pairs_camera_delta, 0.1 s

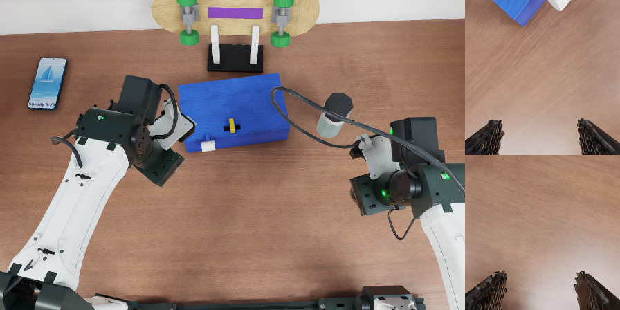R 259 68 741, -7 12 99, 96 -28 10, 47. L -141 13 774, 12 19 97, 77 61 -21, 54. Camera 891, -1 -37 -93

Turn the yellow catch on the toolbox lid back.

R: position x=+0 y=+0 z=+0 grip=-1 | L: position x=-24 y=+26 z=-15 rotation rx=+0.7 ry=-2.4 rz=-9.1 grip=-3
